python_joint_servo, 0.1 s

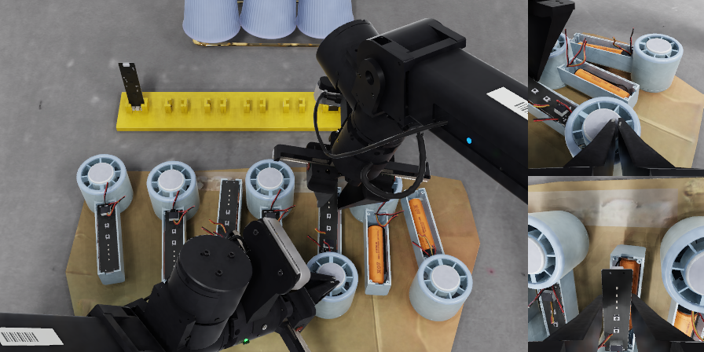R joints 27 122 105 -63 -11 28, 389 -75 65, 2 23 -97, -2 -97 -23, 20. L joints -48 102 41 34 10 6, 281 -64 68, 44 -78 -45, -87 -49 -1, 0. Camera 2 -1 700, 55 1 -83, 1 -100 0
right.servo_j([0.467, 2.137, 1.827, -1.107, -0.184, 0.493])
right.gripper.move(0.020)
left.servo_j([-0.841, 1.773, 0.723, 0.600, 0.179, 0.108])
left.gripper.move(0.000)

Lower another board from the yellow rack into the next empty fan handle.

right.servo_j([0.466, 2.134, 1.821, -1.096, -0.180, 0.493])
right.gripper.move(0.007)
left.servo_j([-0.842, 1.789, 0.695, 0.609, 0.179, 0.106])
